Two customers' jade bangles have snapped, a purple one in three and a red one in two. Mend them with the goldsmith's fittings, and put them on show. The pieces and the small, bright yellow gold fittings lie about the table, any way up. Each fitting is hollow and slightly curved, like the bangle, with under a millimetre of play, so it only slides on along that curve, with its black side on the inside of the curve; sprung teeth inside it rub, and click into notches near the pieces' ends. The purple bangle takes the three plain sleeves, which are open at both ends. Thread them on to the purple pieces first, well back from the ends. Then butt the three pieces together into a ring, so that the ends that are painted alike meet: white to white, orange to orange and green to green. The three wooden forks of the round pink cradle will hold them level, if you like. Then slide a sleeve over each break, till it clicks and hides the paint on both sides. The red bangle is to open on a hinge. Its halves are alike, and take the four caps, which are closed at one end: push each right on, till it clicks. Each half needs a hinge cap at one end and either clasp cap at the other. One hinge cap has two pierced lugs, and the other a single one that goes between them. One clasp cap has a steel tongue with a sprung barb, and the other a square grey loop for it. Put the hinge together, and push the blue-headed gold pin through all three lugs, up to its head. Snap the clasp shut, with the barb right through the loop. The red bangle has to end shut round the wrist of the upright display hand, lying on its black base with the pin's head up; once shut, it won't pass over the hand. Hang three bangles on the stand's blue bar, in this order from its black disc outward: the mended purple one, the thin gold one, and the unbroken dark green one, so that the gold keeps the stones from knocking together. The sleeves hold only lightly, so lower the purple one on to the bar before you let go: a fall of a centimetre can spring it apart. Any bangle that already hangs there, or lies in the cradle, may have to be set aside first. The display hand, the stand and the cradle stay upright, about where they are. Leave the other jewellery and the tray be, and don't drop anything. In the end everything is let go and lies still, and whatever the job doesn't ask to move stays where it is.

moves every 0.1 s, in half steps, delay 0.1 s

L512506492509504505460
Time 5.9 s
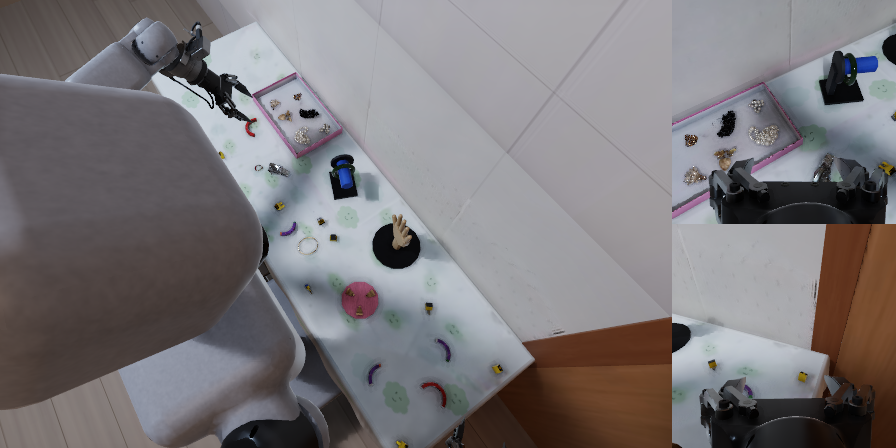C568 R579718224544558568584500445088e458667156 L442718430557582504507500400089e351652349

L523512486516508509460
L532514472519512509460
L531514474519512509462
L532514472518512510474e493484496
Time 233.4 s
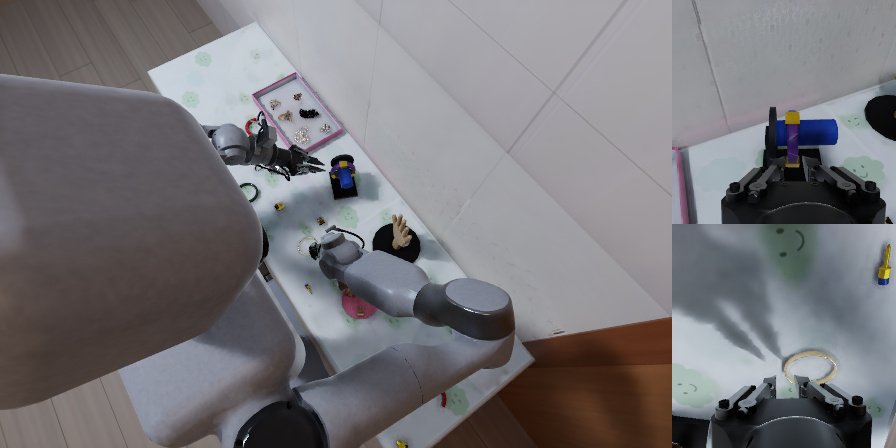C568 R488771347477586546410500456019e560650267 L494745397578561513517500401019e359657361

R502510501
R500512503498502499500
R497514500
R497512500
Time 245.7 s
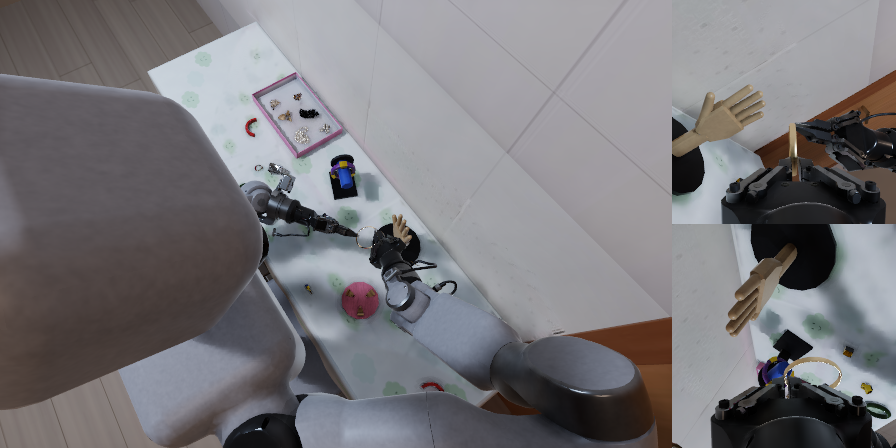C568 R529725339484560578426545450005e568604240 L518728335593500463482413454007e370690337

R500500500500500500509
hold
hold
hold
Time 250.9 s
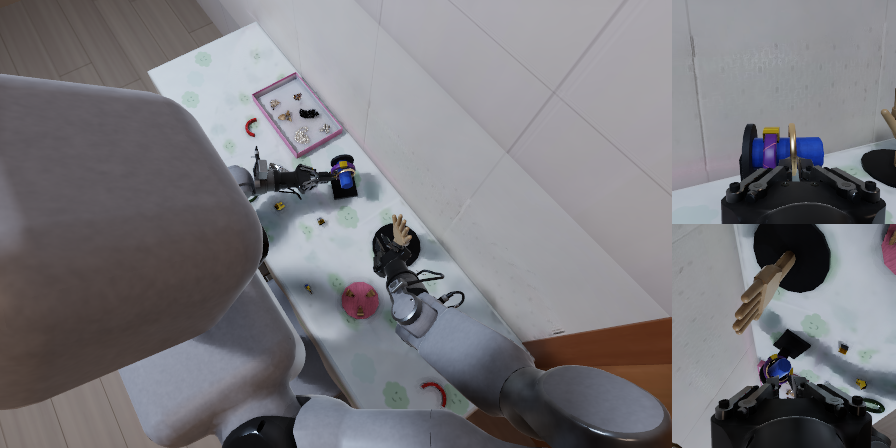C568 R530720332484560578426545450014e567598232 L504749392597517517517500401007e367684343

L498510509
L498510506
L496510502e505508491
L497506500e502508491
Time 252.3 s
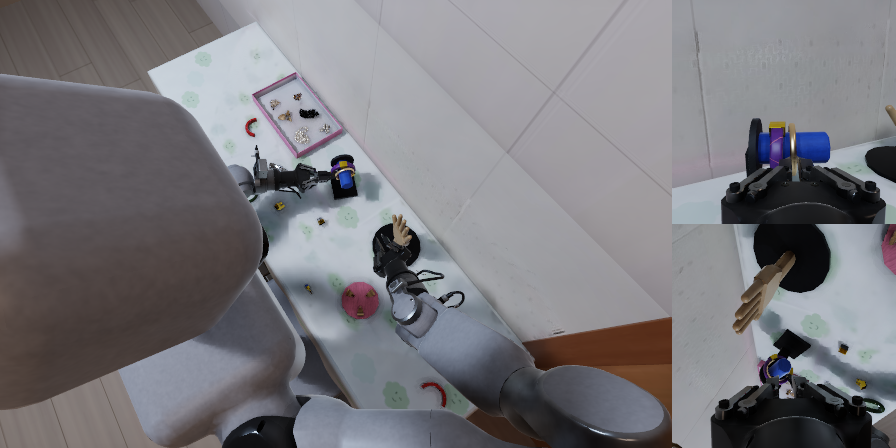C568 R530720332484560578426545450014e567598232 L504751394597517517517500402007e368686342

L500504500
L500504497
L500504497
L500504497
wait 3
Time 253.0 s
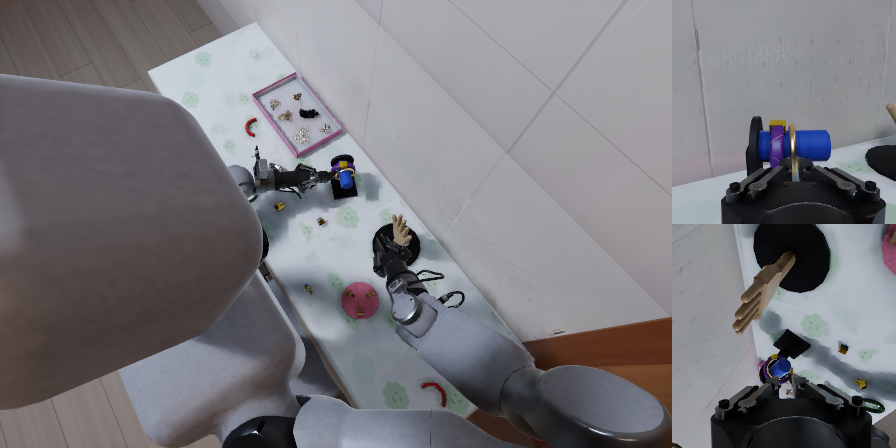C568 R530720332484560578426545450014e567598232 L504752394597517517517500402007e368686342

hold
hold
L500500500501500498514
L500500500501500498505
hold
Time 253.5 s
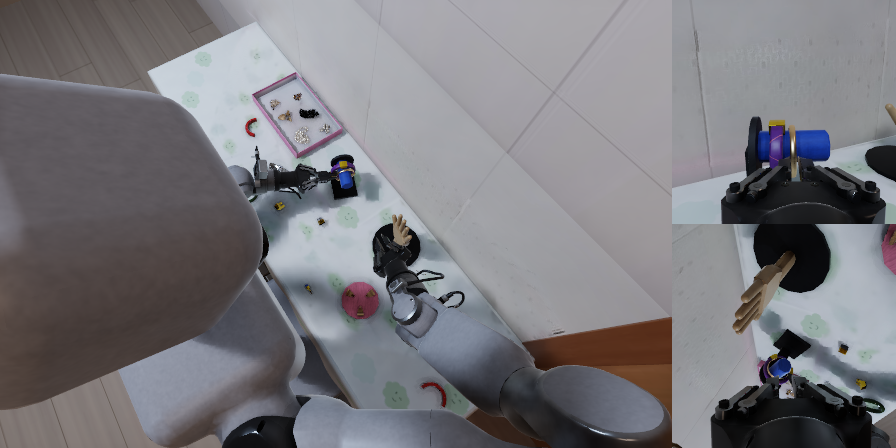C568 R530720332484560578426545450014e567598232 L504752394597517517517500402013e368686342

hold
hold
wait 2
L484498497
L470494495
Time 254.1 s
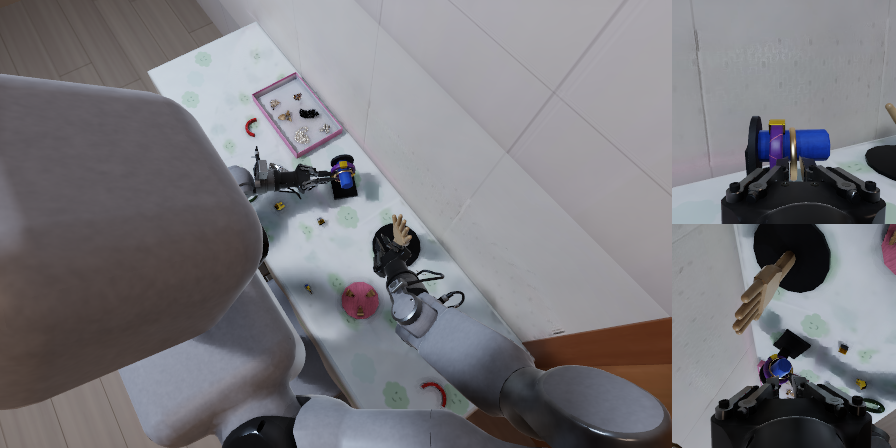C568 R530720332484560578426545450014e567598232 L503752393597516517517500401012e367685342

L461492496
L463490497
L469462497
L474432496e458454487
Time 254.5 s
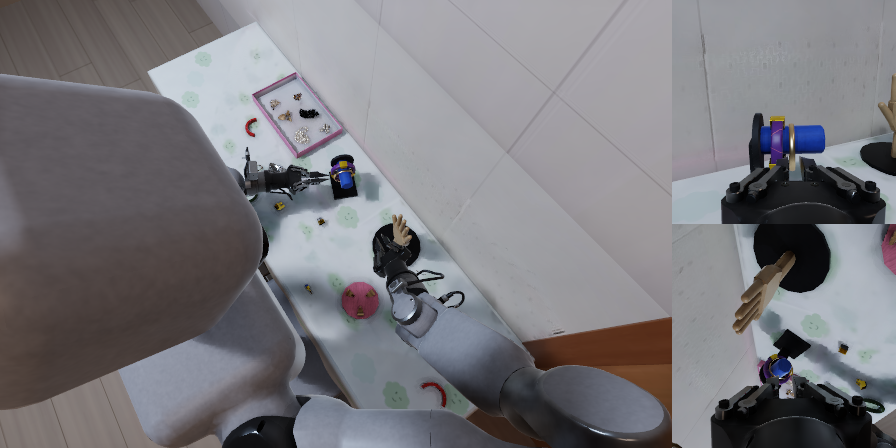C568 R530720332484560578426545450014e567598232 L496749392597517517517500402012e363681340

L489446498e474472488
L497478497
hold
hold
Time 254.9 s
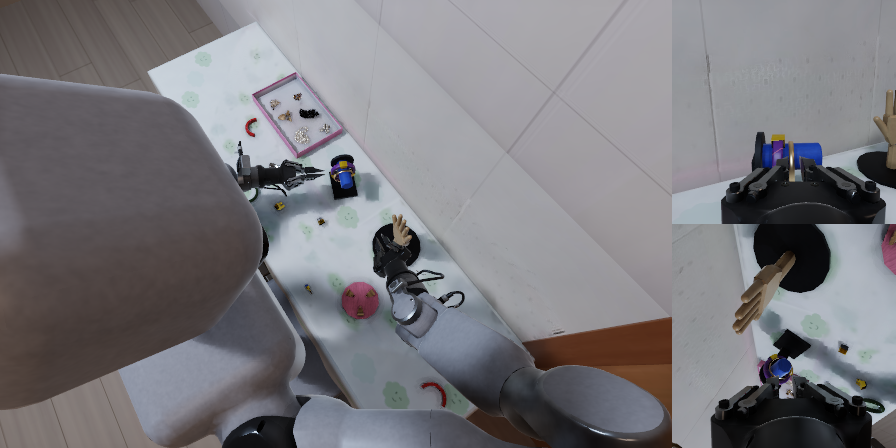C568 R530720332484560578426545450014e567598232 L494743392597517517517500401012e359676339

hold
L494504498502504507500e496490505
L475522489506514521500e486470517
L447544475513530540500e477442533
L414564471517542560500e472416547
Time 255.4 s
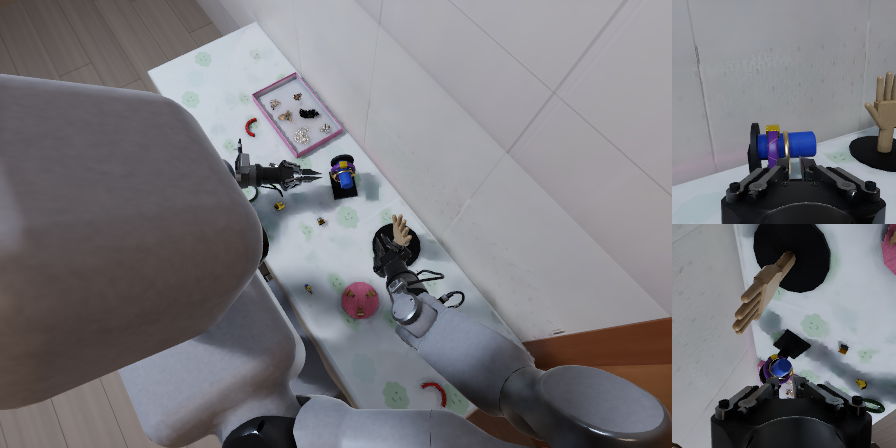C568 R530720332484560578426545450014e567598232 L489748389595532507505506400012e357670343

L383570476521548574500e475398560
L359564486524550582500e487388570
L346548501525552585500e503386579
L350526518525550585500e520394584
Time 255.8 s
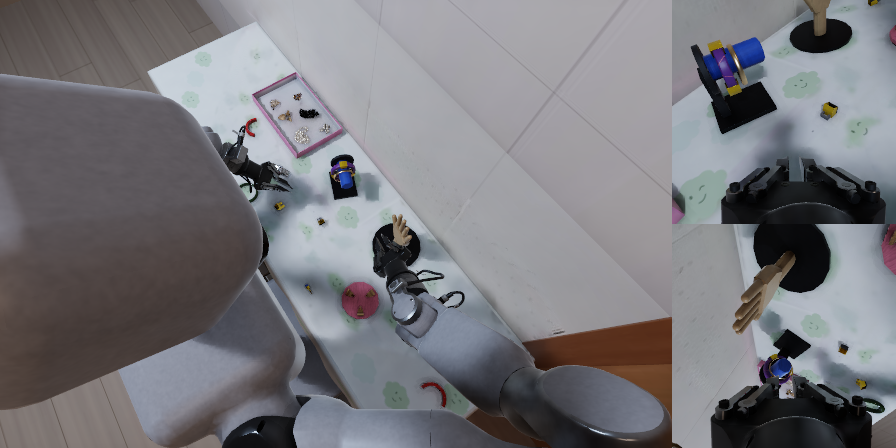C568 R530720332484560578426545450014e567598232 L459763385558580487463512408012e355650356

L368504536525544578500e534408583
L401486541526536565500e544424575
L432480539525530551500e546442563
L462478525517524536500e540462548
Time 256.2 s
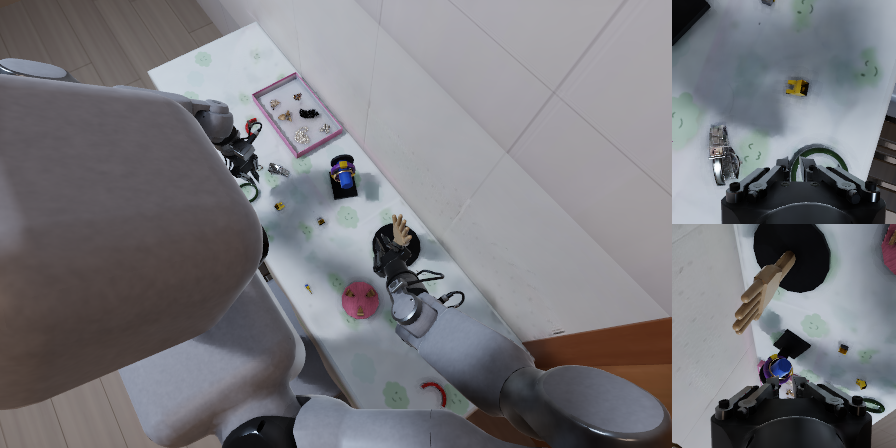C568 R530720332484560578426545450014e567598232 L436763394509600496436503423012e361635370

L484486512509514521500e525480529
L496494505505504507500e511492512
hold
hold
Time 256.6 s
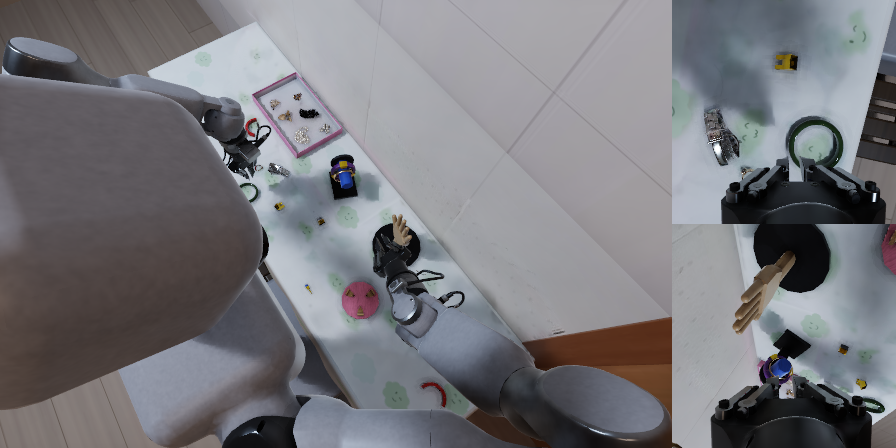C568 R530720332484560578426545450014e567598232 L434761396500600500432500426012e365631375

hold
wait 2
L502514501500500500509
L502528501500500500509
L496534502499500502507
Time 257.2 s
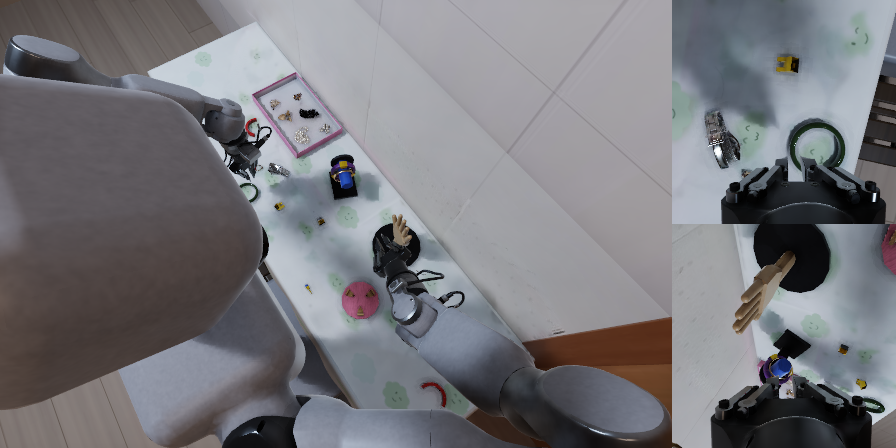C568 R530720332484560578426545450014e567598232 L435763396501600500432501426018e367630378

L496534502
L495532503
L495528503
L493524502
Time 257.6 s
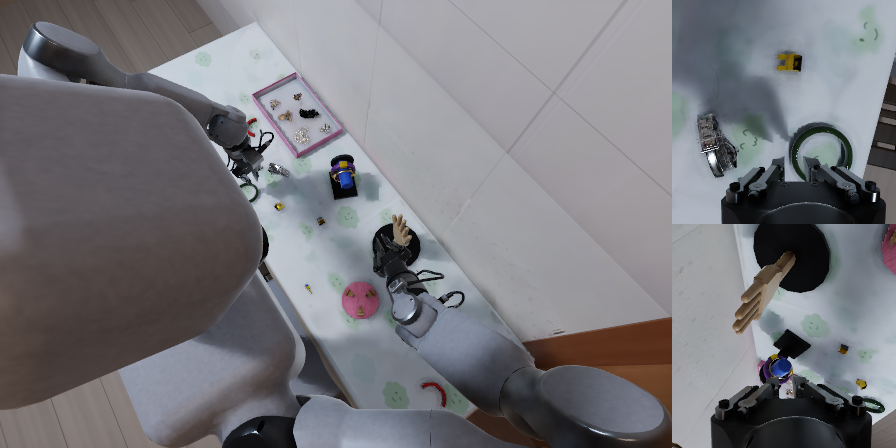C568 R530720332484560578426545450014e567598232 L436769396501600499433500426020e373628383

L493514502
L492512501
L496512502
L493512502
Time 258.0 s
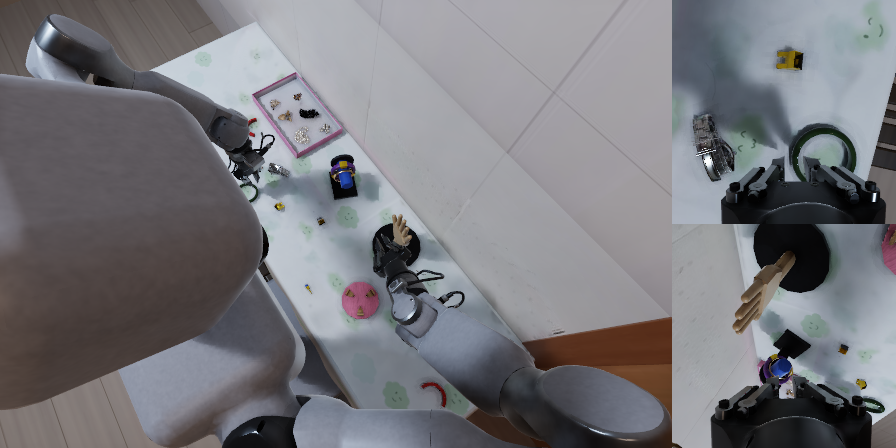C568 R530720332484560578426545450014e567598232 L435772396501600499432500426020e377627386

L493512502
L493514502
L496514502
L493508502
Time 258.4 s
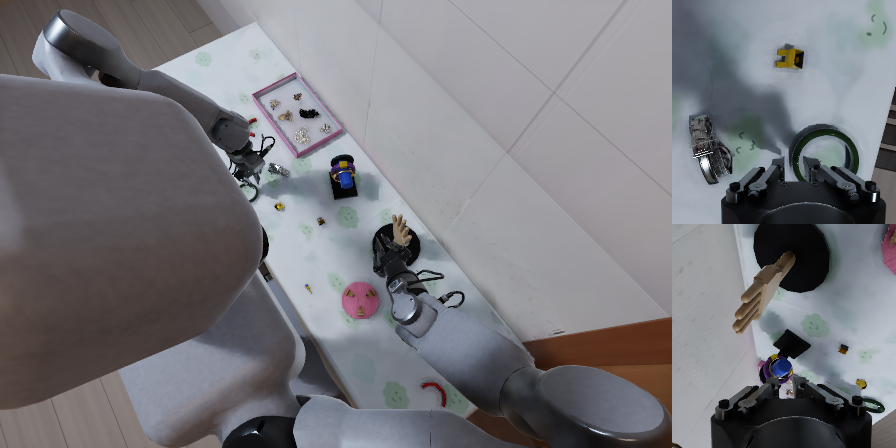C568 R530720332484560578426545450014e567598232 L435774396501600499432500426020e380626388

L493504502
L494502500
L494502500
L496502502
L496502502
L496502502
L496502502
L496502502
hold
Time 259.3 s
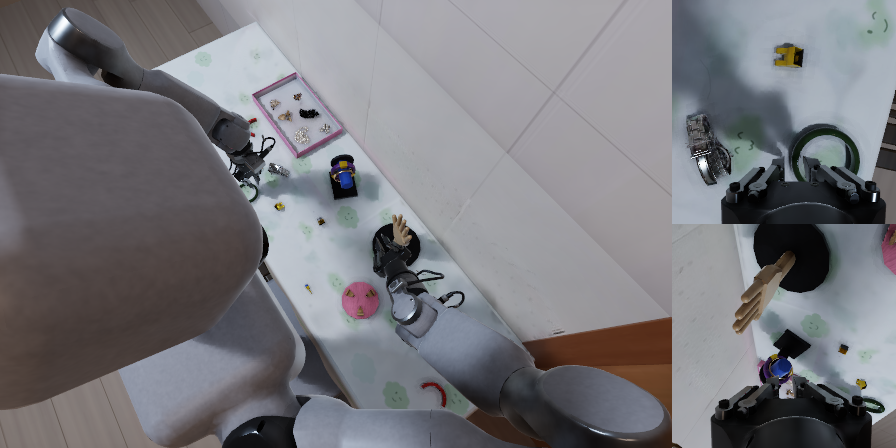C568 R530720332484560578426545450014e567598232 L435774396500600499432500426020e381626389

hold
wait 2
R500500500500500500508 L500500500502500501480
R500500500500500500508 L500500500502500501480
R500500500500500500505 L500500497500500500489
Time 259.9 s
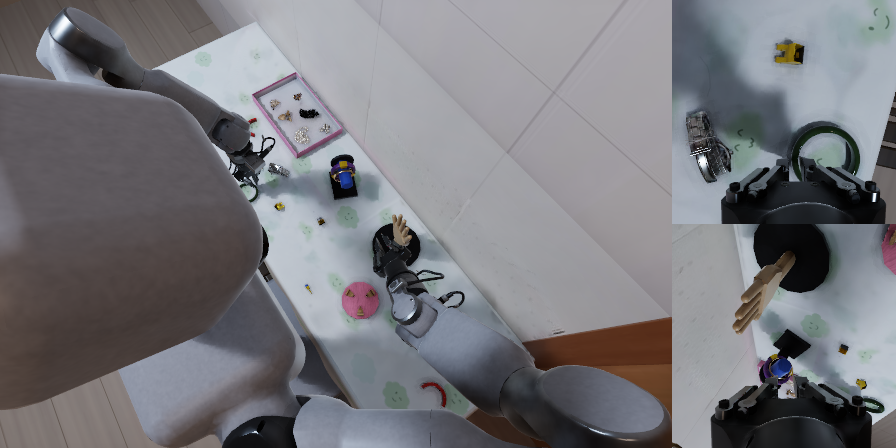C568 R530720332484560578426545450020e567598232 L435775397500600500432500426007e382626389

L501500496498500499493
L501500496498500499493
L500500497500500500493
hold
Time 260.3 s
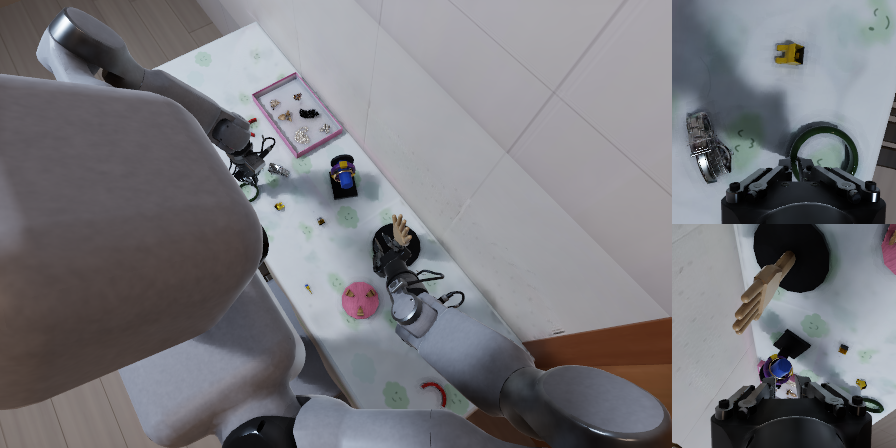C568 R530720332484560578426545450021e566596231 L435775396500600500432500426007e380627387

R500470500 L500482497
R500440500 L500464497
R502454501 L510460498
R500486500 L516468500
L511476499
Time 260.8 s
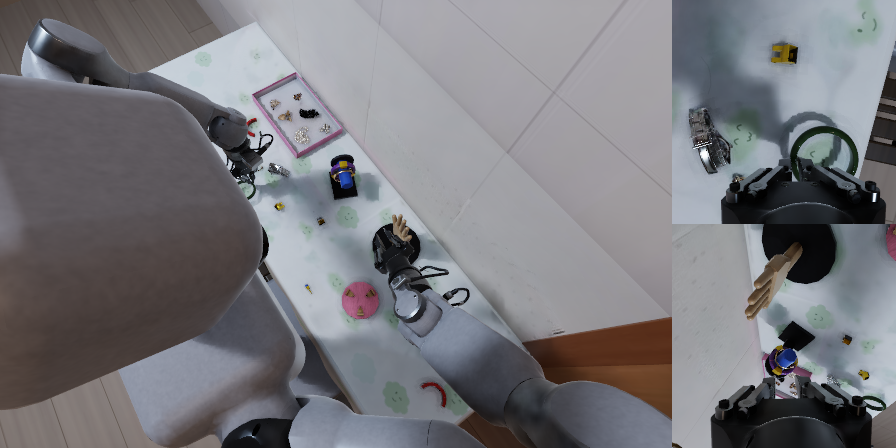C568 R530712333484560578426546450021e564592228 L433769396499600500432499426007e373628383

L510480501
L507484501
L507484501
L506486500
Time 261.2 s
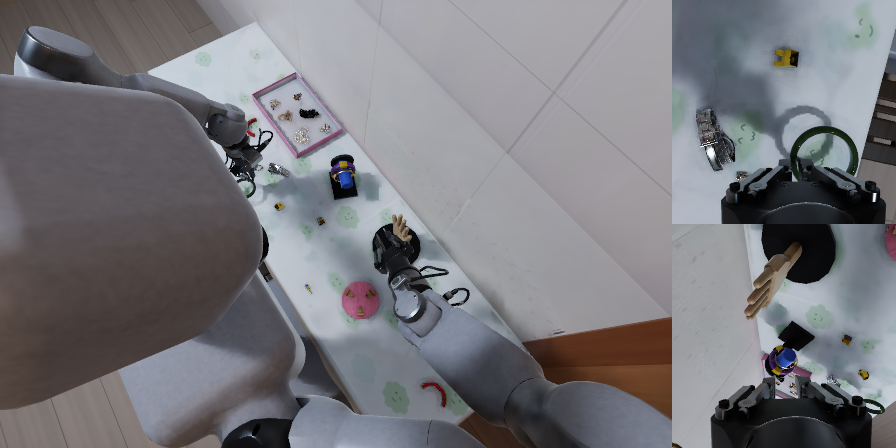C568 R530712333484560578426546450021e564592228 L434766396499600500432499426007e369629380

L507486501
L507486501
L507490501
L506494500
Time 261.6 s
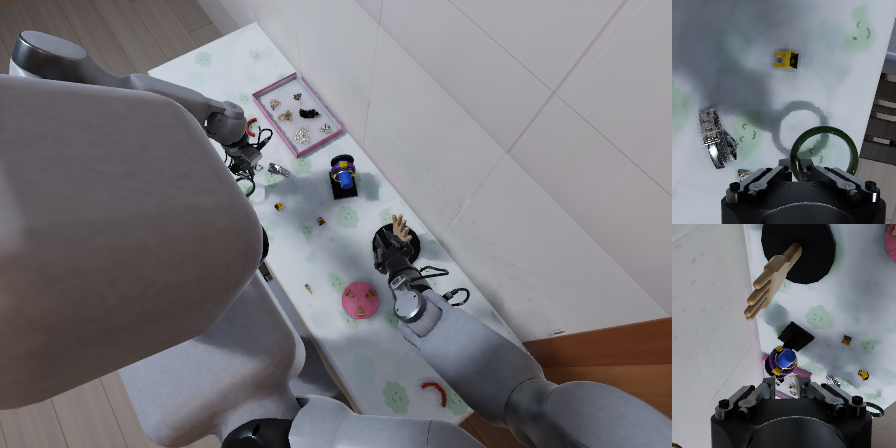C568 R530712332484560578426545450021e564592228 L434764396499600500432500426007e368630378

L503496500
L503496500
L504496501
L504496501
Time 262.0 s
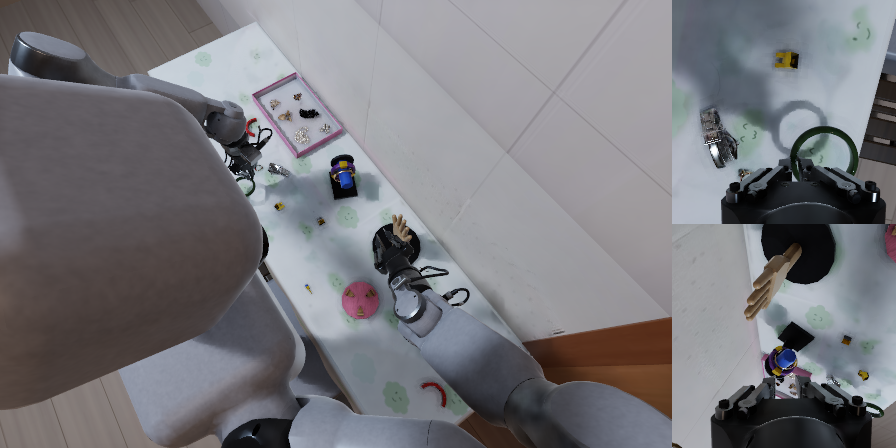C568 R530712332484560578426545450021e564592228 L434763396500600500432500426007e367631377

L504498501
L504498501
L503498500
L503498500
L503498500
L503498500
L503498500
L503498500
L504498501
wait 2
L502500494496498499493e497502497
L504500480488490495494e489508491
L506500463478480492494e480516480
L516498442469472487493e474528472
L542492428462466480493e472540465
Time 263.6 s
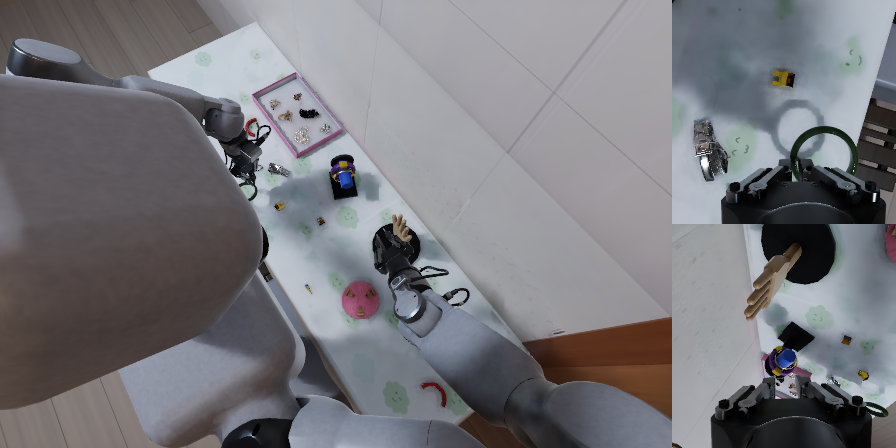C568 R530712332484560578426545450021e564592228 L438762387507599485442492419007e364635374

L569482417453462472494e473554461
L600464415448462463493e477568459
L625442417444464454494e486578458
L642420425441468449494e497586463
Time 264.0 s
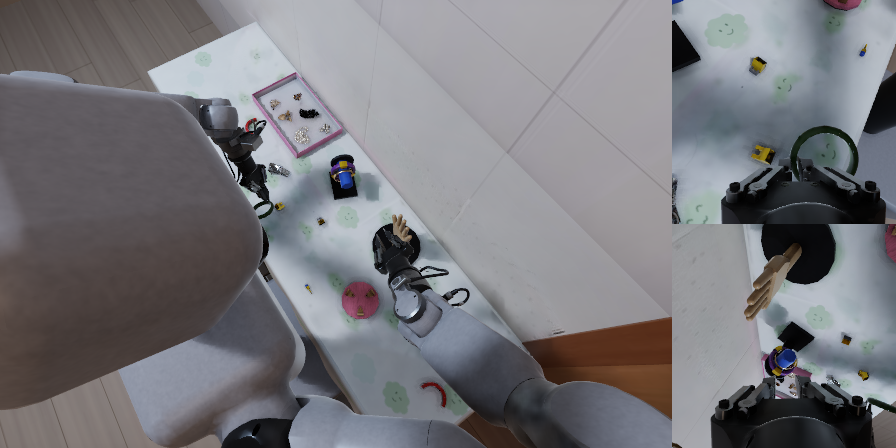C568 R530712332484560578426545450021e564592228 L458754368540580455460471413007e360647366

L649400441444472446493e509592468
L647382458448478444493e518592473
L631376471452484445494e528586480
L611380485458486448493e532576485
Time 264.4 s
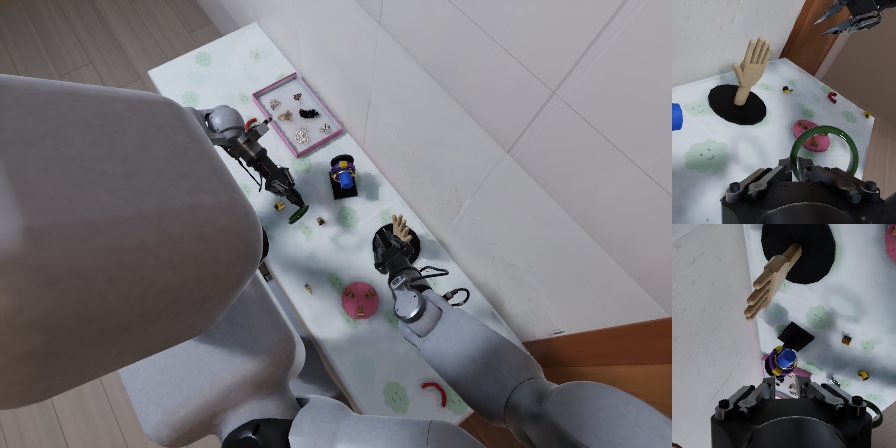C568 R530712332484560578426545450021e564592228 L488729358573535441458454422007e362664361

L585396494466490457494e532562488
L558422497475494468494e528546492
L533454502487496481493e518528497
L511486502495498493493e507512498
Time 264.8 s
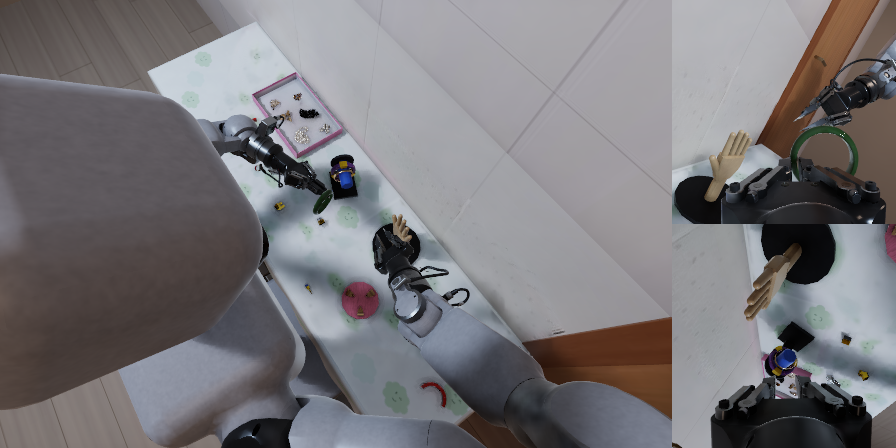C568 R530712332484560578426545450021e564592228 L501712357581505441450452428007e367674359

hold
hold
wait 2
R518502489497506500500e498496490
R558508458490522505500e491488458
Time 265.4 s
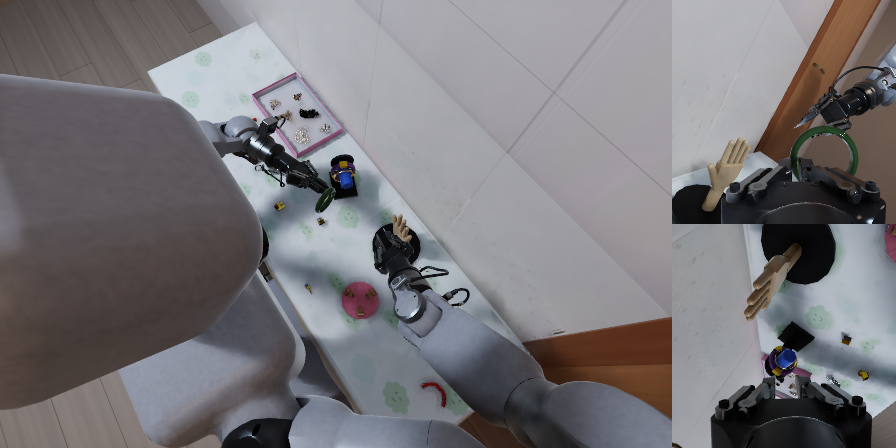C568 R532713332485561578425545451021e564591224 L501712357581504441450452428007e368675358

R603512415485544514500e483482416
R625516378485562524500e472484380
R611518353485572535500e460494357
R576518351492576549500e448510346
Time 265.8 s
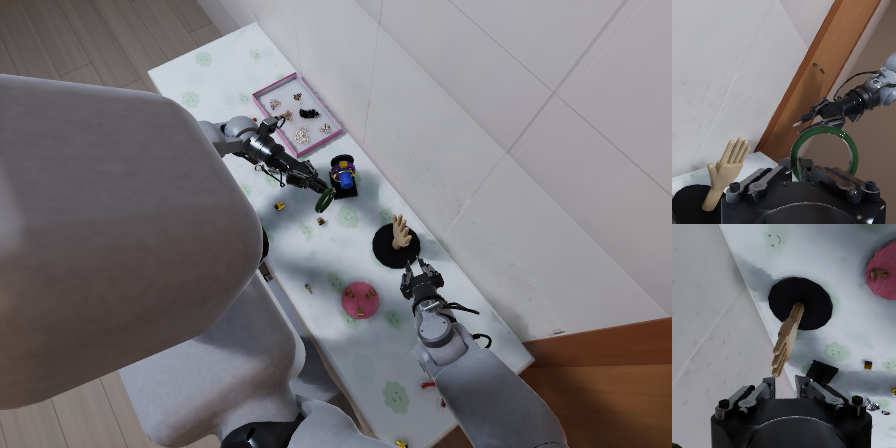C568 R555716308506569572405525483021e558591204 L501712357581504441450451428007e368675358

R530518370503576558500e441530348
R490520401512572563500e439550363
R456514444517560563500e442564384
R443506480521546555500e451568410
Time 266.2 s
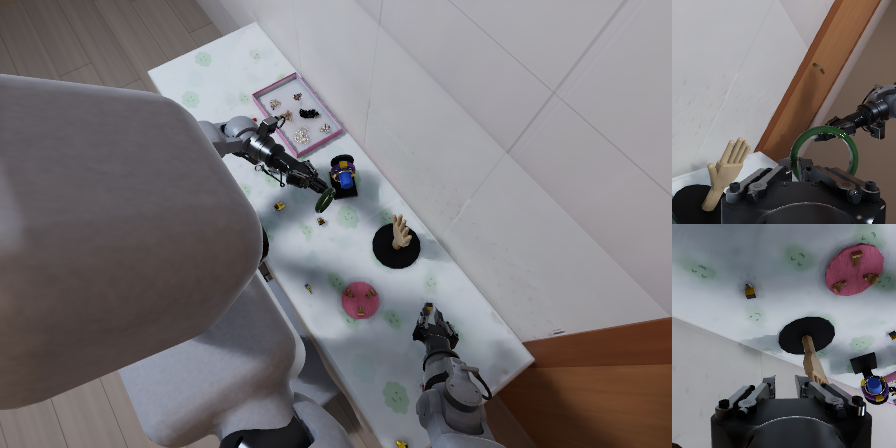C568 R556721286511569571408479534021e548598177 L501712357581504441450451428007e368675358

R448498502520534544500e463558436
R465496507513520527500e478536465
R486496504506506511500e491514487
hold
